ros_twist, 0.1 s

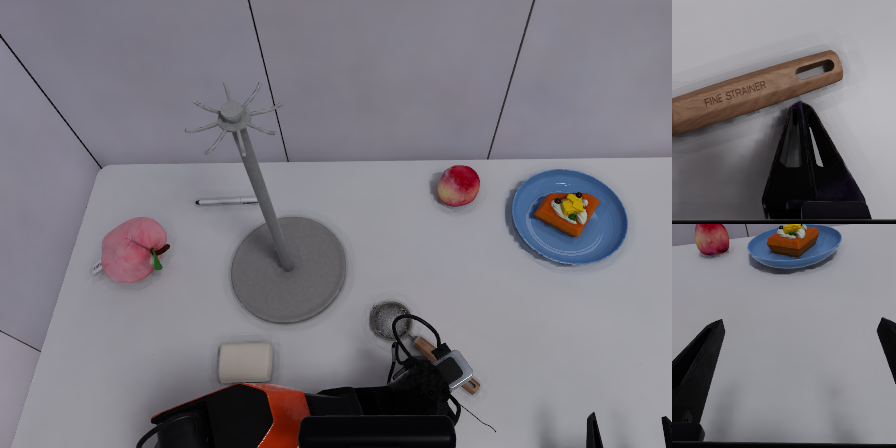R 126 -335 105, 100 -4 -6, -4 -99 -11, 93. L 192 -114 14, 37 -60 -71, -85 -52 0, 0. Camera -4 -5 883, 49 8 -87, 2 -100 -8

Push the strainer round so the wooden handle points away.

right_twist: {linear: {x: 0.000, y: 0.000, z: 0.000}, angular: {x: 0.00, y: 0.00, z: 0.00}}
right_gripper: {position: 0.093}
left_twist: {linear: {x: 0.106, y: -0.075, z: 0.001}, angular: {x: 0.00, y: 0.00, z: 0.00}}
left_gripper: {position: 0.000}
